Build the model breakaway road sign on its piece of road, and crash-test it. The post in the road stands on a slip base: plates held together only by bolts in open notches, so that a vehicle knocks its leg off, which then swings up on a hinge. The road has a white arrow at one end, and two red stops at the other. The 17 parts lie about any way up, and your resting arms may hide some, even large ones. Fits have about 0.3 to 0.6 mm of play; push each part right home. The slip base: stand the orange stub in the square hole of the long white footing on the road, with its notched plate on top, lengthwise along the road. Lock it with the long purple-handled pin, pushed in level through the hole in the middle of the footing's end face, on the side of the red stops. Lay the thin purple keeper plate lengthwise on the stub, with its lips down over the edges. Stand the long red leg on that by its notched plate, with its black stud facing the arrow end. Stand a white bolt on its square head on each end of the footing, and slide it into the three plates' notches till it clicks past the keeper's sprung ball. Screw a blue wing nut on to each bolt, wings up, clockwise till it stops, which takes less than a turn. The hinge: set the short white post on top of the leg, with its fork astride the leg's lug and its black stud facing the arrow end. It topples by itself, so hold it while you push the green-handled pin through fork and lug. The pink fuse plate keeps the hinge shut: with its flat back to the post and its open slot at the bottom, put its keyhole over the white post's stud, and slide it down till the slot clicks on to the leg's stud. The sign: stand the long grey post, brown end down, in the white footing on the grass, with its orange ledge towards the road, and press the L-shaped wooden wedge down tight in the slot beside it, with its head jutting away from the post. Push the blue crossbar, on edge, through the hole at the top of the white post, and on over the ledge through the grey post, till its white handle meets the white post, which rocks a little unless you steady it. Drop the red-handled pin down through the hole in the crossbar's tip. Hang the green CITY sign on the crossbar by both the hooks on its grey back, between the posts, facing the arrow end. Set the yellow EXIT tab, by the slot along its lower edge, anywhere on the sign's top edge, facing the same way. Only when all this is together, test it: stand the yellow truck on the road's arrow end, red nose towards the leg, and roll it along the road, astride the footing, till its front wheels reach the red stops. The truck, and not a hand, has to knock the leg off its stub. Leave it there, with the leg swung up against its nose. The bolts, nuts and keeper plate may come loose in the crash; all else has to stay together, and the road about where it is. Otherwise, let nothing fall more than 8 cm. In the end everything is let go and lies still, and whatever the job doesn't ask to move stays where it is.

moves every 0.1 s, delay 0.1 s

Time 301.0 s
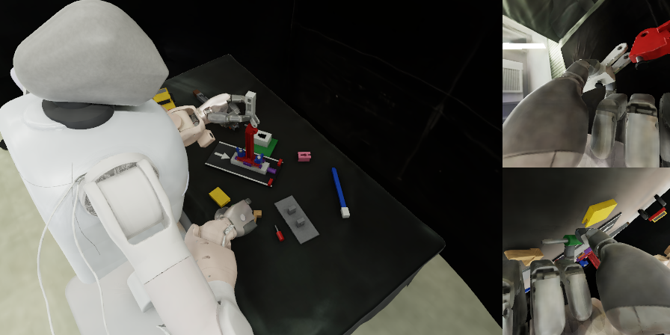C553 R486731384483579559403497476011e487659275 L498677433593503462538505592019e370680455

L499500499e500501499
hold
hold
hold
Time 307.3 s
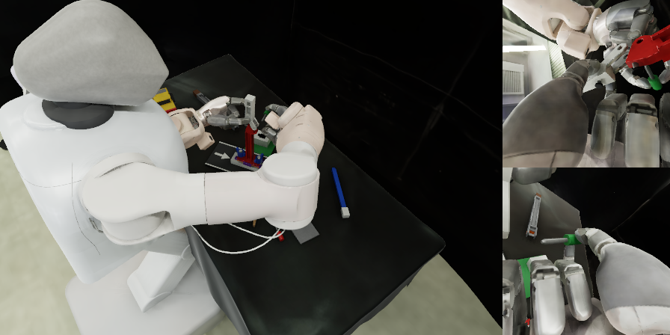C553 R513690451440504580502400507011e517633336 L498679432593503462537504593019e369683450

Le497504493
L500502500e496507489
L499503499
L500503500
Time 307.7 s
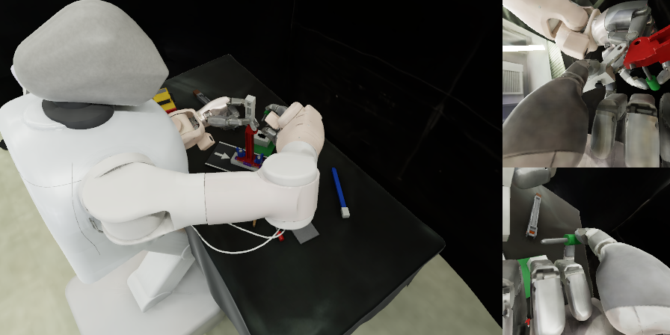C553 R513690451440504580502400507011e517633336 L498680432593503463537504593019e368685447

L500503500
L500503500e496507486
L500504501e495509484
L500503500
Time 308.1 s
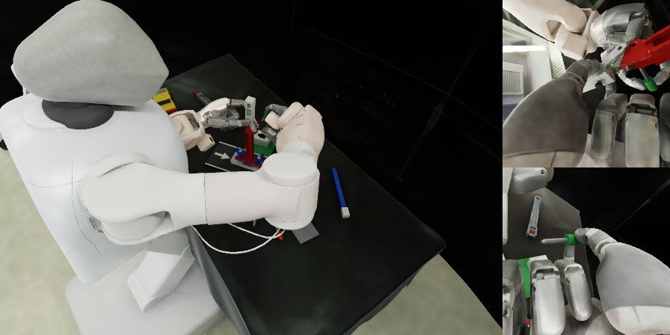C553 R513690451440504580502400507011e517633336 L498681432593503463537504593019e367686445

hold
hold
hold
L500502501500500501490
L499503501
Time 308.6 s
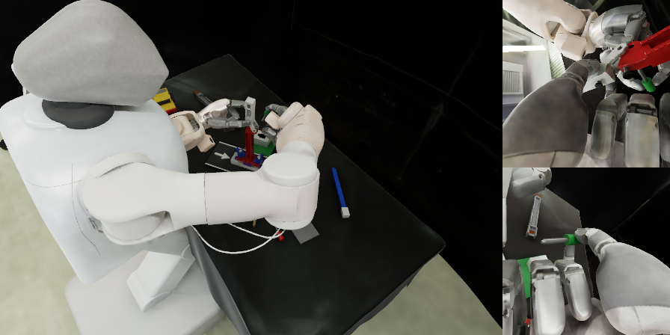C553 R513690451440504580502400507011e517633336 L498681432593503463537504593019e367687443

L499503501
L500504500e498505491
L500504500e498505489
L500503500
